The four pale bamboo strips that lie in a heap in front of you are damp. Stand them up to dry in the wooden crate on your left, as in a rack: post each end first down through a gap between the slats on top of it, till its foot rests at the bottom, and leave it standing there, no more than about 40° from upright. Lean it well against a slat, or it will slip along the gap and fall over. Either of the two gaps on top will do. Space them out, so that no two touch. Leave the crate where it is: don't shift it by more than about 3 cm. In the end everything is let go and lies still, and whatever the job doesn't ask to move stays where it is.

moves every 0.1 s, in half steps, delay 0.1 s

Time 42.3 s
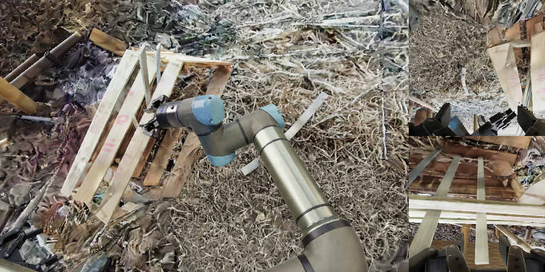C563 R403688355420553527475511404049 L358665261559562552434500575088

R618556468524496428500
R622578469520492428506
R622584471518490430506
R622592471516490432506
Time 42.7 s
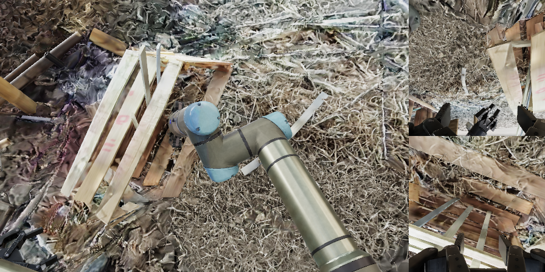C563 R427701349453581535491535407055 L358665261559562552434500575088

R620592471514490434500
R620596471512490433500
R618596473510488433500
R618598473508488431500
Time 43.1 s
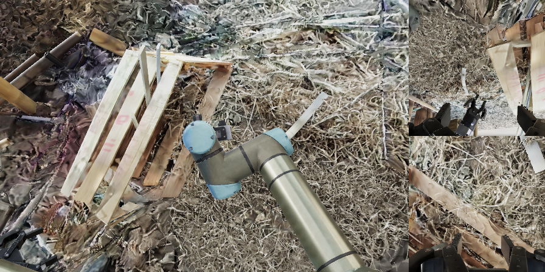C563 R449719345487591540514542410055 L358665261559562552434500575088

R616596478506488433500
R614598478506488431500
R613604480504488431500
R605606483504488429500
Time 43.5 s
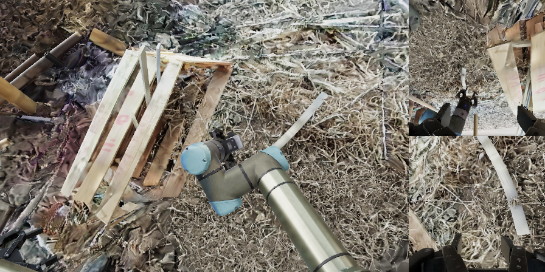C563 R470736341523587544537534414055 L358665261559562552434500575088

R601606487502488428500
R582598493502488432500
R564590498501490438500
R538564501502492458500
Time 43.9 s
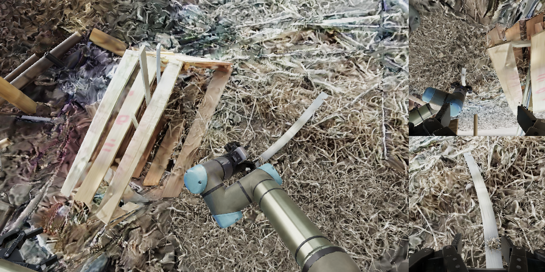C563 R486754340553570548554516417055 L358665261559562552434500575088

R524544500501496470500
R510518499501498488500
R502510500
R500500500
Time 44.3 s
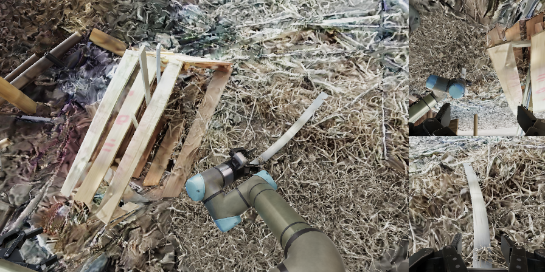C563 R489759340561562549557509418055 L358665261559562552434500575088

hold
R504518504
R509538507500498502500
R513554509
R515556509
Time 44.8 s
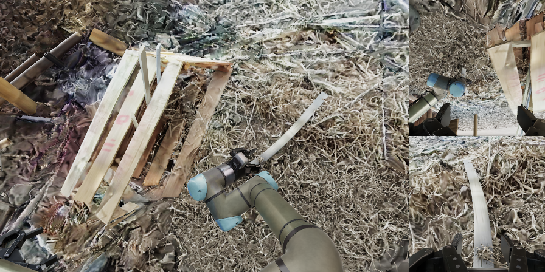C563 R490764341560563550558510419055 L358665261559562552434500575088

R513546507
R510536505
R504522502500500502460
R504516500500500502460
